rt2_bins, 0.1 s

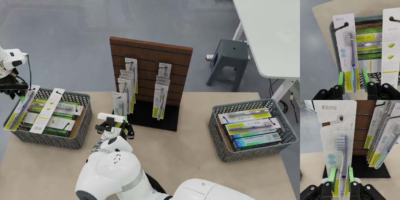R 602 79 203, 93 -18 -33, -19 -98 0, 21. L 704 497 203, 0 1 -100, -17 -99 -1, 35. Camera 146 5 956, 59 -4 -81, -2 -100 3

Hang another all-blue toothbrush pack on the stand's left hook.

0 130 128 128 128 128 128 255 128 128 128 128 128 128 145
